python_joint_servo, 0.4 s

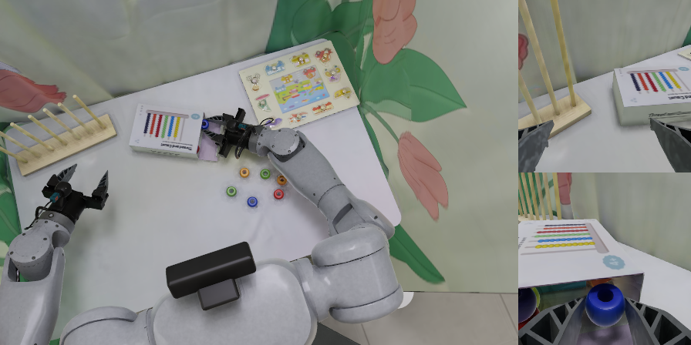R joints -78 -68 60 -63 19 -12 31, 489 -45 40, 63 73 -26, 76 -65 1, 28. L joints 119 -38 -95 -110 -40 13 -18, 415 257 147, 77 -45 -46, -50 -87 0, 78. Camera 25 -47 1195, 24 -8 -97, -31 -95 0
right.servo_j([-1.369, -1.186, 1.051, -1.107, 0.326, -0.212, 0.545])
right.gripper.move(0.028)
left.servo_j([2.085, -0.657, -1.661, -1.911, -0.702, 0.234, -0.312])
left.gripper.move(0.078)

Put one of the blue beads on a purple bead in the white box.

right.servo_j([-1.300, -1.252, 1.031, -1.009, 0.313, -0.223, 0.545])
right.gripper.move(0.043)
